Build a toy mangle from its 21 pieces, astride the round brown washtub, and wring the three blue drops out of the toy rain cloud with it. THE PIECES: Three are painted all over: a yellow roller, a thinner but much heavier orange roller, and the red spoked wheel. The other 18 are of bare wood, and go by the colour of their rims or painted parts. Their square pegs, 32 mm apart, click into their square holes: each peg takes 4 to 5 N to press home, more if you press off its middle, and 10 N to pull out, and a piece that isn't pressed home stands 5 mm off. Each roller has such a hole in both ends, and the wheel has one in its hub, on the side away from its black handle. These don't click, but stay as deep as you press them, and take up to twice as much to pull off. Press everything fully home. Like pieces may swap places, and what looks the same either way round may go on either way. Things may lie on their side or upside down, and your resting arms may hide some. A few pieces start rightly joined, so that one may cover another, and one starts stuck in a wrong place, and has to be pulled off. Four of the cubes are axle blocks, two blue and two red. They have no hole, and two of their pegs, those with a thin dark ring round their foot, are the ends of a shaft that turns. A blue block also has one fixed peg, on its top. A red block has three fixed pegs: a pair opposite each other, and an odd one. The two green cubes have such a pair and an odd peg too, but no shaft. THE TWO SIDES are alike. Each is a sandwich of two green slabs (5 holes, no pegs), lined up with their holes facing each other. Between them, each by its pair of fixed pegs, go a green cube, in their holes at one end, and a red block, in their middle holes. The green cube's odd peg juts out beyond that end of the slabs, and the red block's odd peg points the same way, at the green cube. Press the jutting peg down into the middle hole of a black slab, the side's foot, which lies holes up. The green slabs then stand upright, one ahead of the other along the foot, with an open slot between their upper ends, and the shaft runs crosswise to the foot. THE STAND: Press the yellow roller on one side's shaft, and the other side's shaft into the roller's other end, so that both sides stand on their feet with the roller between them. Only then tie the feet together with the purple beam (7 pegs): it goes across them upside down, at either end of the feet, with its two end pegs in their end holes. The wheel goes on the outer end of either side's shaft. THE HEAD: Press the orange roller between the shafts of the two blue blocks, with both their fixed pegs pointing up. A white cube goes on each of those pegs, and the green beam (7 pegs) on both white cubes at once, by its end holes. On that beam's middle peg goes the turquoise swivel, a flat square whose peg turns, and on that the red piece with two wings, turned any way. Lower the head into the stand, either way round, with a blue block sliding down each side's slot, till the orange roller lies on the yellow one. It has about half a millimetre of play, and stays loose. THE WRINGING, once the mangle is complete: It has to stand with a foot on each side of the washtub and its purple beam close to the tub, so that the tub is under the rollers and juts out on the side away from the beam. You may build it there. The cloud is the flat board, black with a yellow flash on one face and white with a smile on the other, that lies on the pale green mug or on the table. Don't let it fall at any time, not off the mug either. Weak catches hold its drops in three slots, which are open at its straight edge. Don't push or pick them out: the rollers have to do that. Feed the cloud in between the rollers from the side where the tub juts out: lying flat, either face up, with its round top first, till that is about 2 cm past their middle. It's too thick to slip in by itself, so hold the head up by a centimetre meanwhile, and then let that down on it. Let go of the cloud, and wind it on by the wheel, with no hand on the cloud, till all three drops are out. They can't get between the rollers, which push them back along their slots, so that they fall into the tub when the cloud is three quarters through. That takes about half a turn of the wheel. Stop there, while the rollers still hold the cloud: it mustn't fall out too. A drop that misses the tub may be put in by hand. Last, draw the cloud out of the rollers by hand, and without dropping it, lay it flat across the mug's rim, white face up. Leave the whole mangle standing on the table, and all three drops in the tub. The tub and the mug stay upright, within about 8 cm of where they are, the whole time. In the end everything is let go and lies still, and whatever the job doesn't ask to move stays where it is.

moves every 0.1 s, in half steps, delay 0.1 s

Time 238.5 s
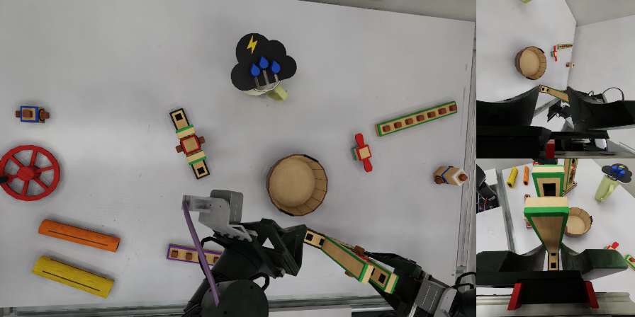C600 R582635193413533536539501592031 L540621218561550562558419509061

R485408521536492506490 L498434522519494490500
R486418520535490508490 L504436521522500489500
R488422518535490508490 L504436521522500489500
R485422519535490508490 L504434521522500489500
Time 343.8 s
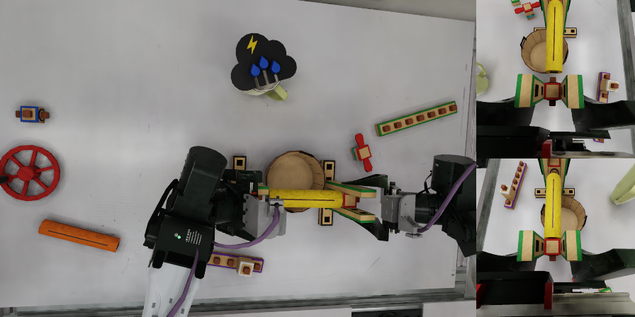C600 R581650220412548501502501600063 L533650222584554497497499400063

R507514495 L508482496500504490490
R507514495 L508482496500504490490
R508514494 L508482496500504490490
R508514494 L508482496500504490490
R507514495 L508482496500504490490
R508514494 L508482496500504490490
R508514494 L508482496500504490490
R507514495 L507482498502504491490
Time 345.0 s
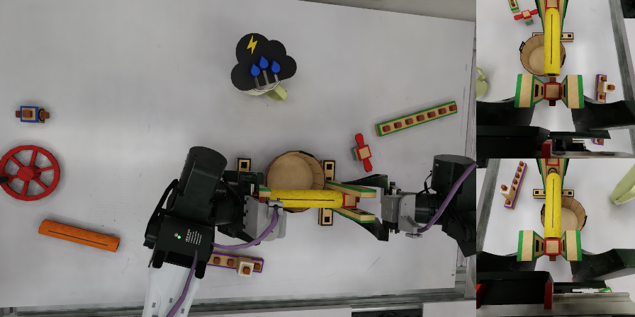C600 R581650220412548501502501600063 L534649221586550495495498400063

R508514494 L500492503
R507514495 L500492503
R507514495 L500492503
R507514495 L500492503
R507514495 L502492501
R508514494 L500492503
R507514495 L500492503
R507514495 L500492503
R508514494 L502492501
R508514494 L502492501
R508514494 L500492503
R507514495 L500492503
R508514494 L500492503
R508514494 L500492503
R507514495 L500492503
R507514495 L500492503
R507514495 L500492503
R507514495 L500492503
R508514494 L500492503
R508514494 L500492503
R508514494 L500492503
R507514495 L502494501
R507514495 L502494501
R507514495 L500496503
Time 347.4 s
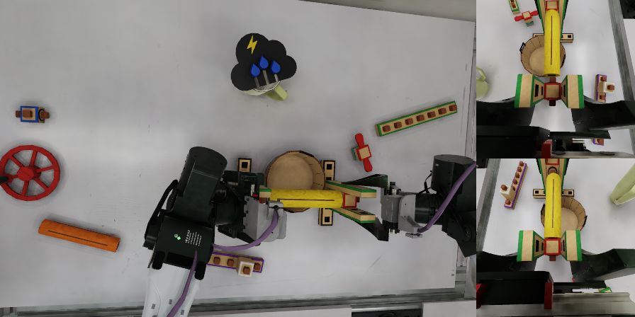C600 R581650220412548501502501600063 L535649221586550495495499400063

R508514494 L499496502
R508514494
R508514494
R508514494
R508514494
R507514495
R508514494
R508514494
R508514494
R507514495
R509514495 L502502501
R514514496 L502504501
R514514496497502503490 L497506503500498497490
R514514496 L495510506498494496490
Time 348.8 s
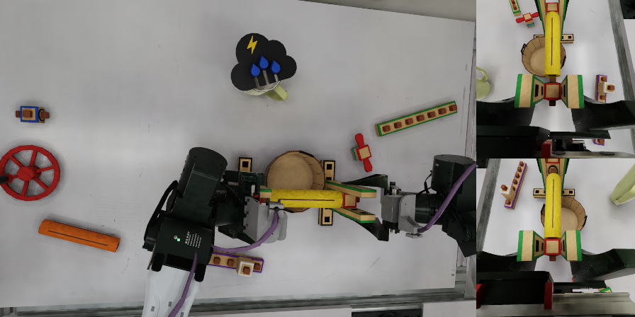C600 R581650220412547501502501600063 L535648222587550496495500400063

R511514496 L496512505498494496490
R511514496 L498510506498494496490
R511514496 L501502508
R511514496 L503500505
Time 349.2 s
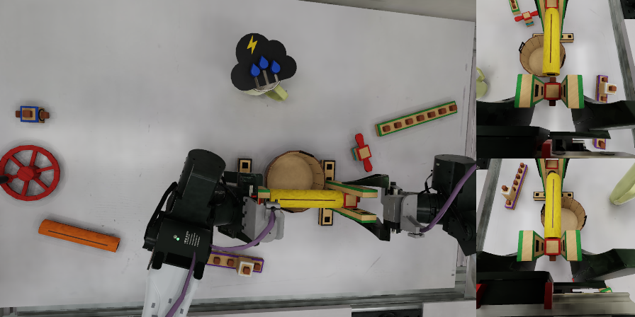C600 R582650220411546501502501600063 L535650221587548496496500400063

R511514496 L503498505
R511514496
R511514496
R511514496
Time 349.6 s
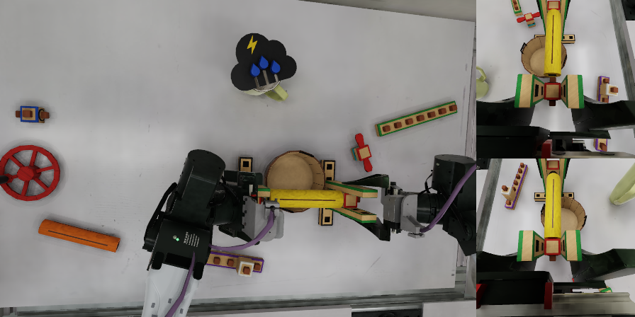C600 R582650220411546501502501600063 L535650222588548497497500400063

R511514496
R511514496
R511514496
R511514496
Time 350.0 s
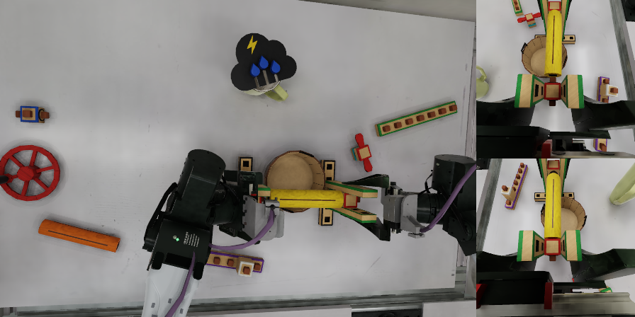C600 R582650220411546501502501600063 L535650222588547497497500400063

R511514496
R511514496
R511514496
R511514496
R511514496
R511514496
R511514496
R511514496
R511514496
R511514496
R511514496
R511514496 L503498500
R511514496 L504498501500502500490
R511514496 L507498501
R511514496 L506498502
R511514496 L506498502
R511514496 L506498505502502501490
R511514496 L506498505
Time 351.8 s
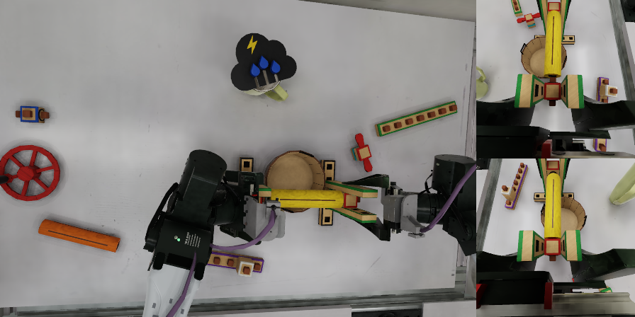C600 R582650220411546501502501600063 L536650222588547497497499400063

R511514496 L508498506
R511514496 L508498506503502500490
R511514496 L508498509
R511514496 L508498509
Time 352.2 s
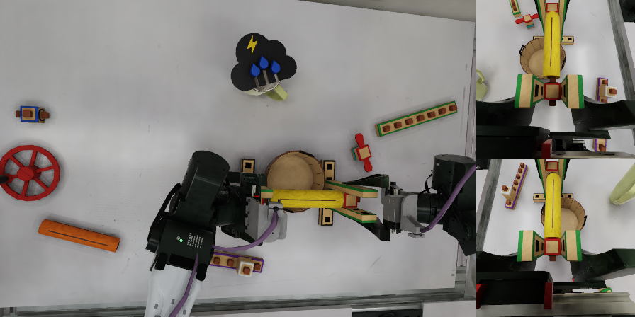C600 R582650220411546501502501600063 L537650221588547496496499400063

R511514496 L511498509503502500490
R511514496 L510498510
R511514496 L510498510
R511514496 L510498510
R511514496 L510498510
R511514496 L510498510
R509514495 L508498509
R508514496 L508500509
R507514495 L506504505
R507514495 L506506502
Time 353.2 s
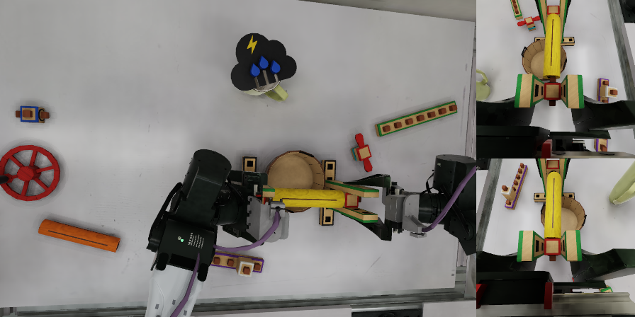C600 R582650220411546501502501600063 L537649222588547497496501400063

R507514495 L505506504
R507514495 L505506504
R507514495 L506506502
R507514495 L506506502
R507514495 L505506504
R507514495 L505506504
R507514495 L505506504
R507514495 L506506502
R507514495 L502504507
R507514495 L500500510
R507514495 L501498511
R507514495 L501500511
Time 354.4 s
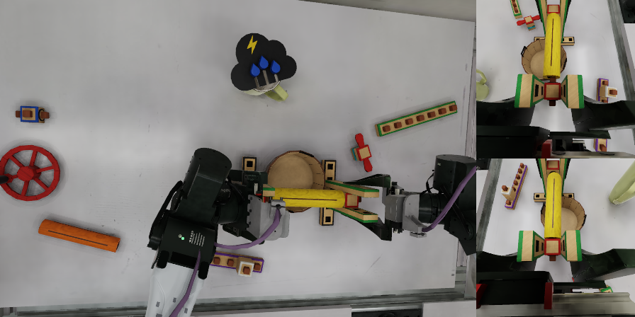C600 R582650220411546501502501600063 L537649222588547496496499400063

R507514495 L504500508
R507514495 L504506501
R505514494 L503508500
R505514494 L503508500500502500490
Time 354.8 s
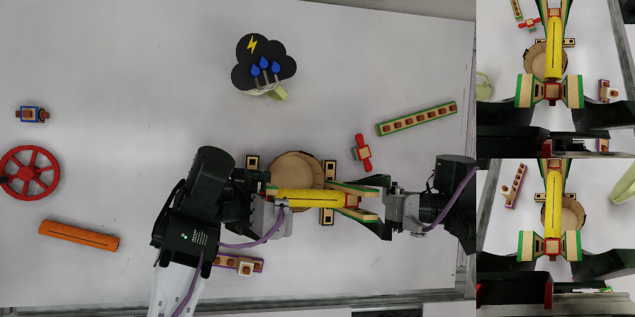C600 R582650220411546501502501600063 L539648223588547496495501400063

R507514495 L499510502
R507514495 L500510500
R507514495 L501508498
R505514497 L501506498
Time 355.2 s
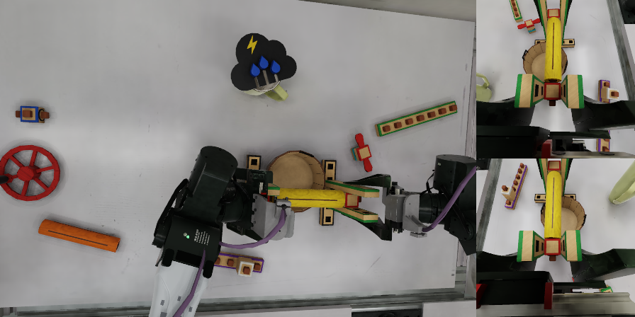C600 R582650220411546501502501600063 L539648223588547495494501400063

R504514495 L501506498
R507514495 L501506498
R507514495 L501506498
R505514497 L501506498
R507514495 L501506498
R505514494 L500506497
R507514495 L498506499
R507514495 L496506499
R507514495 L496506499
R507514495 L496506499
R505514497 L496506499
R505514497 L496506499
R505514497 L496506499
R507514495 L497504497
R507514495 L496504499
R507514495 L501502498499500504490
R505514494 L506500499496500507490
R499510494497500503490 L513494497499502504490
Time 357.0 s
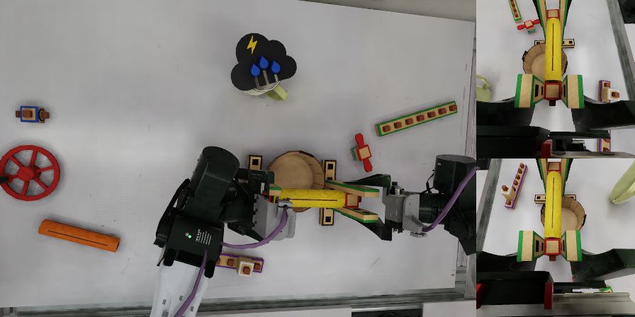C600 R582650220411546501502501600063 L540649222588547495494501400063

R494506492498498506490 L517486496500504500490
R482498490500496510490 L528472492504510493490
R472492487500492516490 L539462488504514485490
R460482483499490523490 L552450481508520478490
R450472479500486528490 L564438475510526472490
R445468478500486531490 L572432471511530468490
R439464476502484535490 L578426468511532465490
R439464476502484535490 L578426468511532465490
R439464476501484534490 L578426468511532465490
R457474480498488527490 L560440477510526472490
R469484485498492522490 L548450485508520478490
R478490489499494517490 L539458490507516482490
R479490491500496516490 L536460491505514484490
R485496493500498513490 L528466494505510488490
